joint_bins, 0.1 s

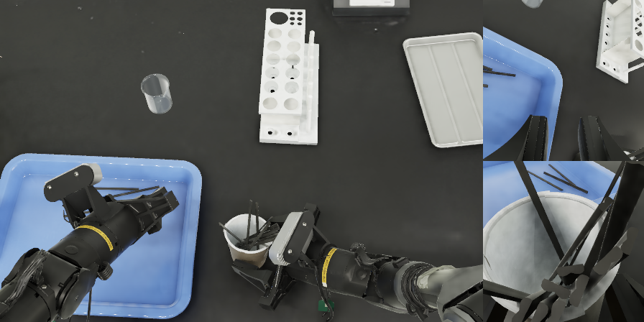R joints 31 119 -43 -44 -51 18, 311 22 44, 37 83 -41, 91 -41 -2, 54. L joints -21 78 -37 5 5 -48, 335 163 147, 73 -26 -63, 14 -85 51, 20. Camera 5 -3 862, 48 5 -87, 4 -100 -4

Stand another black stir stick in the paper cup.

128 128 128 128 128 128 141 132 130 123 127 138 120 54
